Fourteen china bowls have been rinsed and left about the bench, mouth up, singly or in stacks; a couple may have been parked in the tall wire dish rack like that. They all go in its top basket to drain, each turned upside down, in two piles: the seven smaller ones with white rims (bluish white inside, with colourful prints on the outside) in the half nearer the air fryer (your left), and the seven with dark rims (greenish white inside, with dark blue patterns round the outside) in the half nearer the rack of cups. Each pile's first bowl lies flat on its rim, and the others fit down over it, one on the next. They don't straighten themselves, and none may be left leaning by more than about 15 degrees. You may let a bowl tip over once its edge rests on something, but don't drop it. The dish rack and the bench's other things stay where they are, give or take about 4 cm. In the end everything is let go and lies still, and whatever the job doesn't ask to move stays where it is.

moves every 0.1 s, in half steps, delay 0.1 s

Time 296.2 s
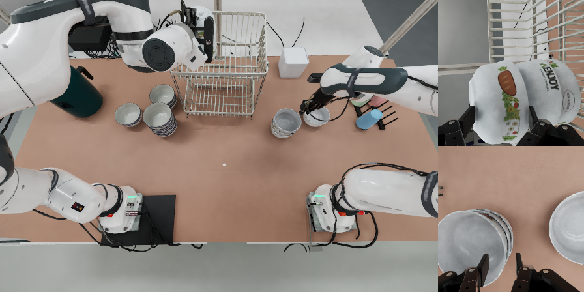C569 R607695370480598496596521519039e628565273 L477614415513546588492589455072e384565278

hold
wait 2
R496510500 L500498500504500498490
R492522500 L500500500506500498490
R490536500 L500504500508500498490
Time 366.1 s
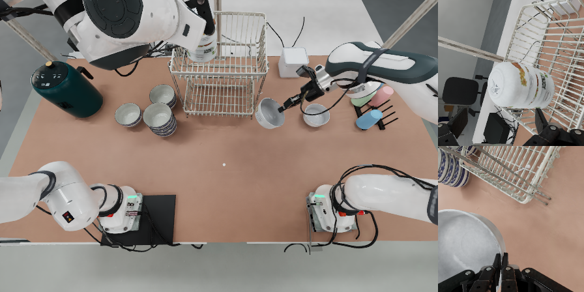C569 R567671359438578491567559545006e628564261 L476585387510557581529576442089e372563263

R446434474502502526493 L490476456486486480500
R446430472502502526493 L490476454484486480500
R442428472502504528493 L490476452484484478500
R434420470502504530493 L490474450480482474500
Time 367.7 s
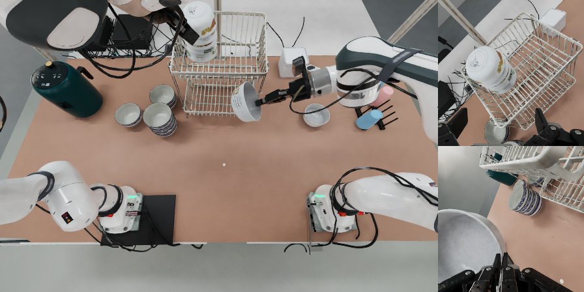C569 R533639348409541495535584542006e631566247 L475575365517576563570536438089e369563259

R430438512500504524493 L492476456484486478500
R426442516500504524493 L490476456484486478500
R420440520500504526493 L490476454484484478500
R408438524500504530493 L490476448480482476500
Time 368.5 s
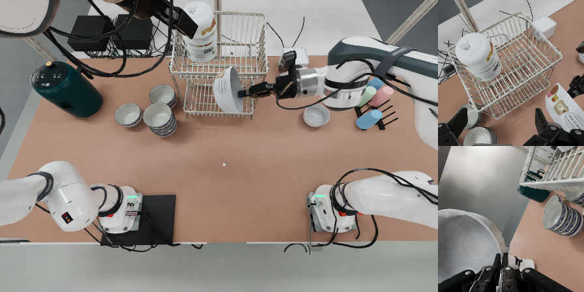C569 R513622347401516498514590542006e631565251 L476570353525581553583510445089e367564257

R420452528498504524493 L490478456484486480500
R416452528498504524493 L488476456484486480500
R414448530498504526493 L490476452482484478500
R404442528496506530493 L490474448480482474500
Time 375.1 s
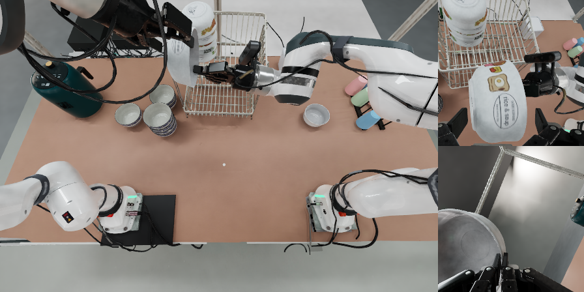C569 R479599352403478503481589540006e622565274 L476574342542583538590467472089e359565250

L496508502
L494506498
L494502496
L494498492
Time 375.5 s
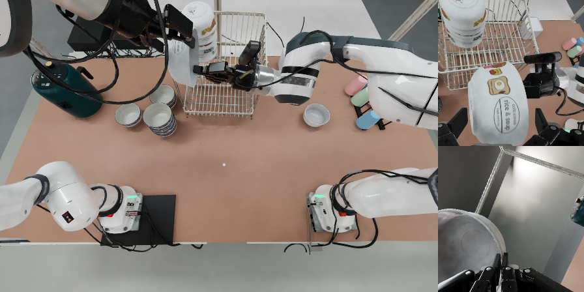C569 R479599352403478503481589540006e622565274 L476575343542582538590467470089e359566250

L494498492
L496498494
L498500496
hold
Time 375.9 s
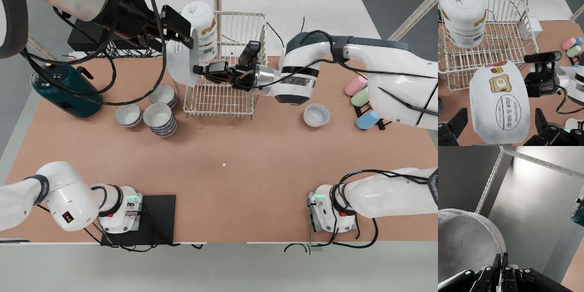C569 R479599352403478503481589540006e622565274 L475575342543582538590467470089e358566249

hold
hold
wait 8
L502500502500498498460
L502500502500498498460
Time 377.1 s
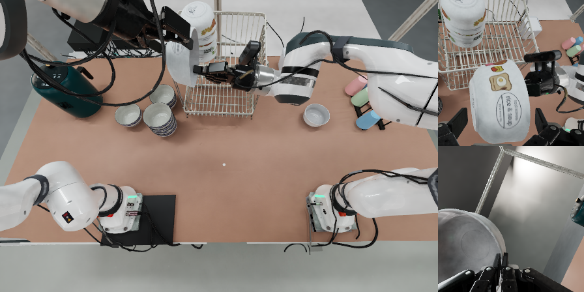C569 R479600352403478503481589540006e622565274 L475575342543582538589467470088e358566249

L502500500498498500460
L500502500498498500460
L500500500498498500460
L500500500498498500460
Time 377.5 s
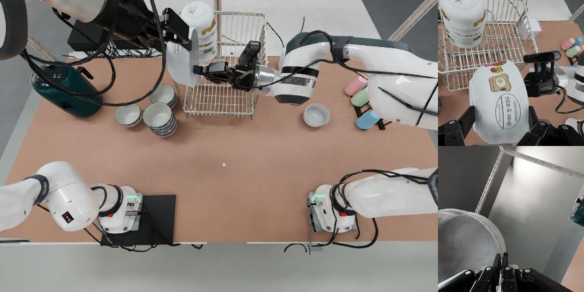C569 R479600352403478503481590540006e622565274 L476575342543582538589467470073e358566249

hold
hold
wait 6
R498498500502500502533
R498498502502500502533
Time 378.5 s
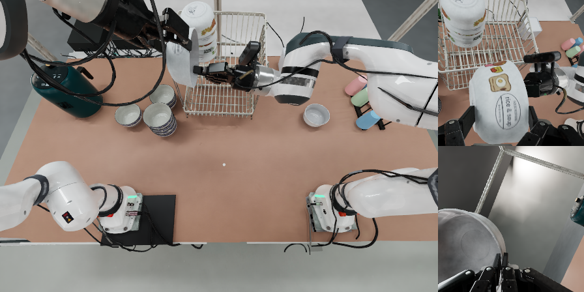C569 R479600351403478503481590540006e622565274 L476575342543582538589466470073e358566249

R498498502502500502533
R498504504500502500522 L502496502
R498508504500502498510 L500490502
R498508504 L500488500
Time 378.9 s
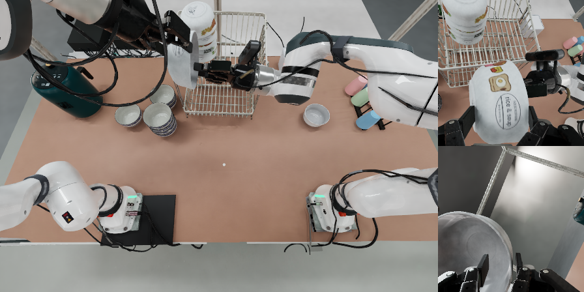C569 R479598351403476502479589540039e622565274 L476576342542583537590467472073e358566249

R498508504 L500488500
R498508504 L500492500
R498508504
R498506502
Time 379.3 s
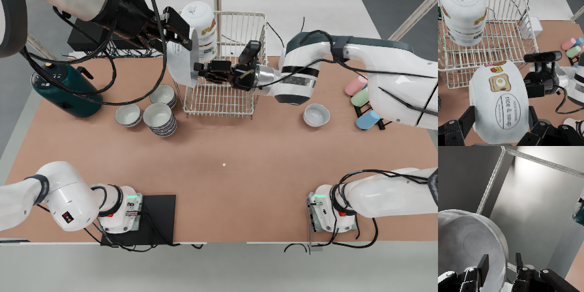C569 R479599352403477503480589540039e622565274 L476575342543582537590466472073e358566249

R498504502
hold
R510506498 L494502502
R522508498 L488502502
R550514498 L474500500502504504490
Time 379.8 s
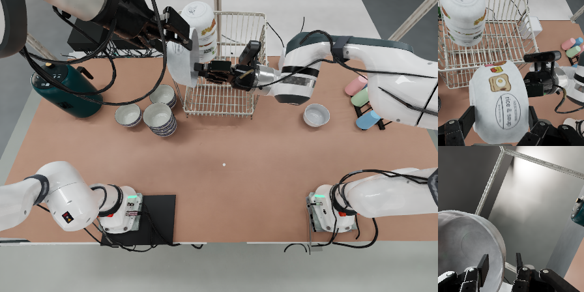C569 R479599352403478503481590540039e622565274 L476575342543582537590466471073e358566249

R576518496 L460500498500506506490
R602518492502498498500 L440500492496510510490
R616516484504498494500 L426498486494514514490
R616512476504496490500 L426494480492516514490
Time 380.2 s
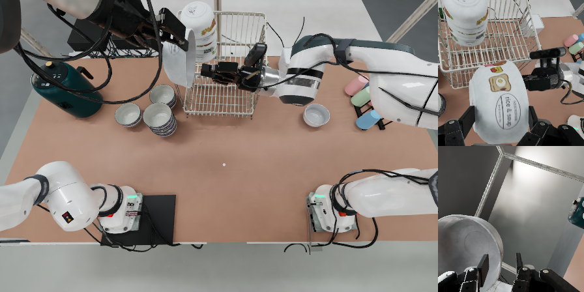C569 R488604355403477505481590540039e624565271 L471575342540584535590470468073e357566249

R618510470504492486500 L428494476490520516490
R618510466502490482500 L432494472488522518490
R622510468500490482500 L432496472488524518490
R600508470498492484500 L450496476490520514490
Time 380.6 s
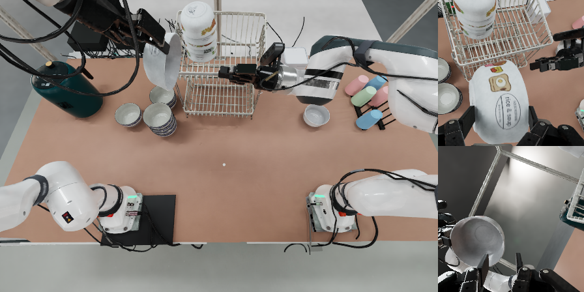C569 R502606355401484502487589543039e628564264 L460575339535590528589478461073e355566249

R600510470498492484500 L454496480492520516490
R600514470500490482500 L456498482492520518490
R608516470500490478500 L454498484490522522490
R594510474498492482500 L464498492492518518490
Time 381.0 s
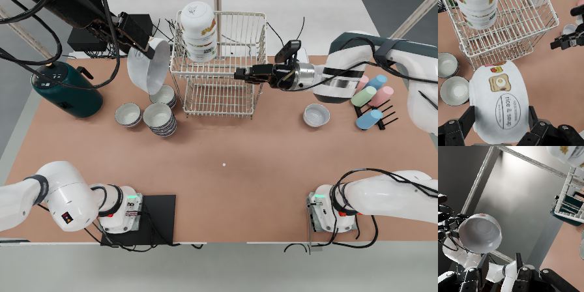C569 R513608354400491500492589545039e631564258 L453574337530593523587483454073e355566250

R596508474498492482500 L468498502494520520490
R598512470498490480500 L470500506496520522490
R608516470498490478500 L466500508496522526490
R594512472496492482500 L472500512498518522490
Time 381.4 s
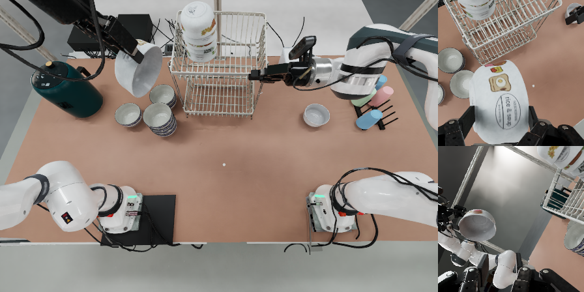C569 R525611355400500497499588547039e632565253 L448574335524596517583489445073e356566252

R594510472496492482500 L472498516500518524490
R596514468496492480500 L472498520500518526490
R604516468496492478500 L468498522500520528490
R590512470496494482500 L474498520502516524490
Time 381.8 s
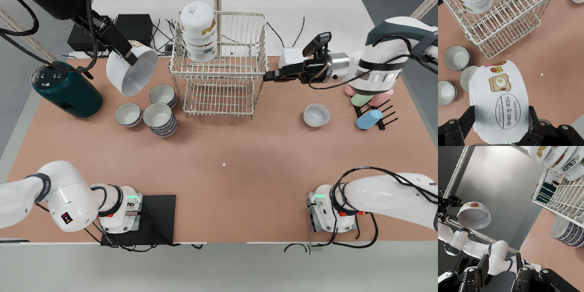C569 R538613355401510495506587548039e634565250 L444574335515598513578497437073e359565255

R592512470496494482500 L478498524502518524490
R594514468496492480500 L478500526504518526490
R602518468496492478500 L476500528504520528490
R586510472496494482500 L482498526504516524490
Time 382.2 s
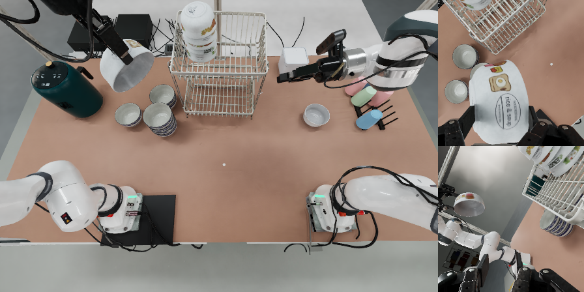C569 R552616355402520492513586550039e634566248 L441575338505599513570506429073e364564259

R588508474496494482500 L486498528506518524490
R590508474496492480500 L486498532508520524490
R600510476496492476500 L486498534510522526490
R584506478496494480500 L488498528508518522490
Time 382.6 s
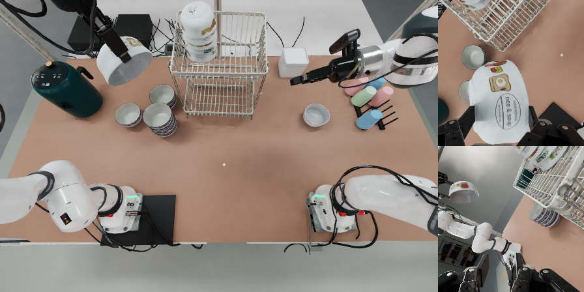C569 R562619354404527491518584552039e635566247 L440575341498599515563513423073e366563261

R584512482496494480500 L492500532510518522490
R584520484496492478500 L492500536514520522490
R592528488496492474500 L494500544516522524490
R572520490494492482500 L496498536514518518490
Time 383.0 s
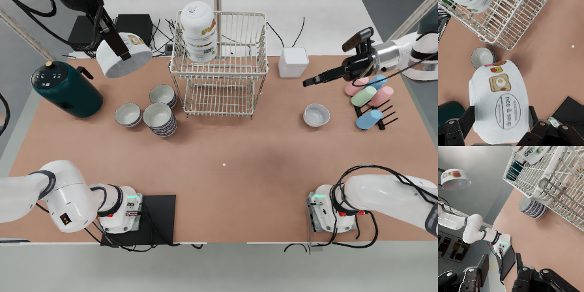C569 R576622355408538489527580554039e635566248 L439575345490597520552522417073e369563263

R570530500494492482500 L504500542516518516490
R570544508496490480500 L508500550520522514490
R578558516496488476500 L510502560524524514490
R564546512496490482500 L508506548520520512490
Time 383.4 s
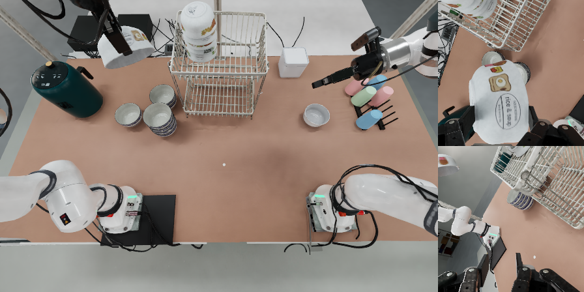C569 R585627356412547488534576555039e635565250 L440575351487595528542531415073e370563264

R562550518496490482500 L508510548520520512490
R564556522498488480500 L512510552522522512490
R570566526500488476500 L514510560526524512490
R560554524498490480500 L510510550522520512490
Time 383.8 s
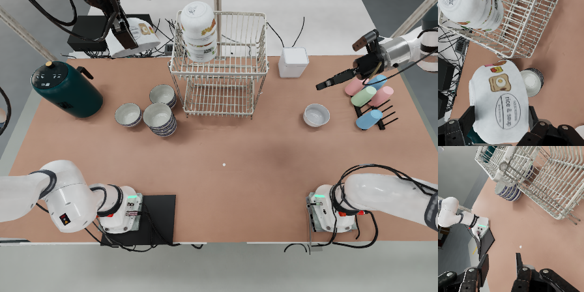C569 R593635360418555486539572557039e636564257 L443576358488592537532539414073e370563264

R562558526498490478500 L512510552522520510490
R566560528498490478500 L516510556524522510490
R572568532500490474500 L522508566528524510490
R562556524500492480500 L516508554524520508490
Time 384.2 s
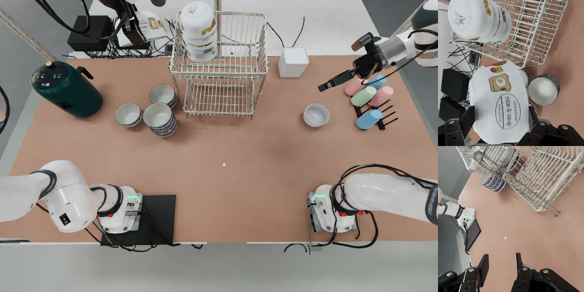C569 R600643366424563485544567559039e637564264 L448577366489587547522549415073e370563264

R562558524498490480500 L518510558522520508490
R566560524498490478500 L522510566524522508490
R572566528500490474500 L528508576526524508490
R562554524498492478500 L522510566522520506490
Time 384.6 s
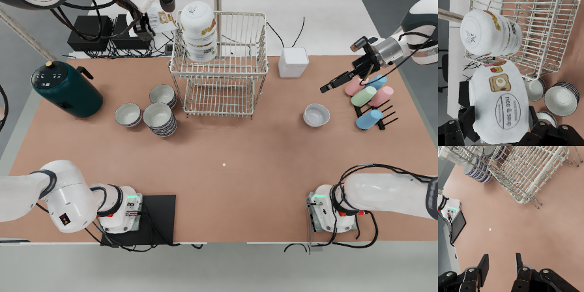C569 R607651370430570484548562562039e637564270 L452578373493583555513556418073e370563264

R562556524498492478500 L528512568522518506490
R564560526498490478500 L534510574524518506490
R572566530500490476500 L542510582526520506490
R560556522498490480500 L534510570522518506490
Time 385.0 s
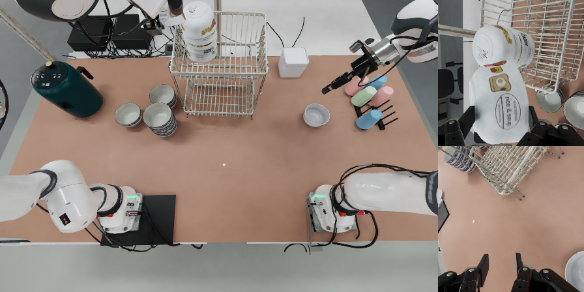C569 R614659375439577483553556564039e638565276 L458579383498577564505564423073e371563265

R562558524498492478500 L534510574522518506490
R566560524498490476500 L536508578522518506490
R572564528500490474500 L542506586524518504490
R558552522498492480500 L534506572520514504490
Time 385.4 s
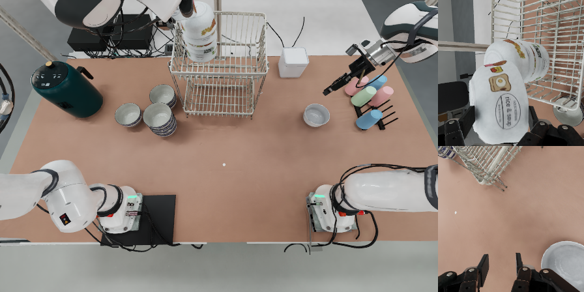C569 R622668380447583483556549567039e639566282 L465580392504571570498570429073e374563268

R560556524498492480500 L532512570522514504490
R564560524498492478500 L532514566524514504490
R572566528500490474500 L536516570526514502490
R560554522498492478500 L526516556520510502490
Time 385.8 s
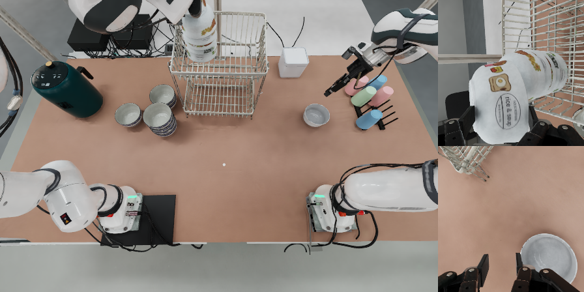C569 R630676385456588484559542569039e640567288 L471582402509564576493577436073e377564272

R560556524498492478500 L520524550520508500490
R564558526498490478500 L514526544522506498490
R570564530500490474500 L514530542524504496490
R558552522498492480500 L508528530520502496490
